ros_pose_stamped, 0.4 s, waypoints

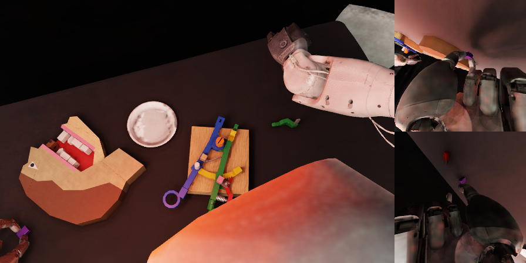R 603 -367 65, 40 -53 -75, -88 1 -48, 26, tips -53 -75 197, -49 -109 197, -28 -77 96, -8 -81 89, 9 -88 81. L 380 426 40, 30 -40 -87, 87 49 8, 12, tips -49 82 191, -48 104 192, -29 79 95, -10 81 92, 9 87 82. Camera 186 62 801, 34 -14 -93, -37 -93 0
right_pose: {position: {x: 0.6027, y: -0.3671, z: 0.0647}, orientation: {x: 0.609, y: -0.711, z: 0.353, w: 0.020}}
right_gripper: {position: 0.0258}
right_thumb: {thumb_x: -0.0526, thumb_y: -0.0750, thumb_z: 0.1966}
right_index: {index_x: -0.0486, index_y: -0.1087, index_z: 0.1967}
right_middle: {middle_x: -0.0281, middle_y: -0.0768, middle_z: 0.0962}
right_ring: {ring_x: -0.0080, ring_y: -0.0812, ring_z: 0.0894}
right_little: {little_x: 0.0095, little_y: -0.0885, little_z: 0.0807}
left_pose: {position: {x: 0.3802, y: 0.4257, z: 0.0396}, orientation: {x: 0.498, y: 0.828, z: -0.098, w: 0.240}}
left_gripper: {position: 0.0122}
left_thumb: {thumb_x: -0.0491, thumb_y: 0.0823, thumb_z: 0.1914}
left_index: {index_x: -0.0484, index_y: 0.1043, index_z: 0.1922}
left_middle: {middle_x: -0.0287, middle_y: 0.0787, middle_z: 0.0954}
left_ring: {ring_x: -0.0097, ring_y: 0.0808, ring_z: 0.0916}
left_little: {little_x: 0.0088, little_y: 0.0875, little_z: 0.0816}

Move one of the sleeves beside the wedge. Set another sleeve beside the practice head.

right_pose: {position: {x: 0.5996, y: -0.3708, z: 0.0644}, orientation: {x: 0.509, y: -0.826, z: 0.230, w: -0.077}}
right_gripper: {position: 0.0285}
right_thumb: {thumb_x: -0.0525, thumb_y: -0.0751, thumb_z: 0.1965}
right_index: {index_x: -0.0486, index_y: -0.1085, index_z: 0.1966}
right_middle: {middle_x: -0.0280, middle_y: -0.0766, middle_z: 0.0963}
left_pose: {position: {x: 0.3803, y: 0.4257, z: 0.0391}, orientation: {x: 0.495, y: 0.828, z: -0.101, w: 0.242}}
left_gripper: {position: 0.0000}
left_thumb: {thumb_x: -0.0492, thumb_y: 0.0821, thumb_z: 0.1914}
left_index: {index_x: -0.0484, index_y: 0.1042, index_z: 0.1922}
left_middle: {middle_x: -0.0287, middle_y: 0.0787, middle_z: 0.0953}
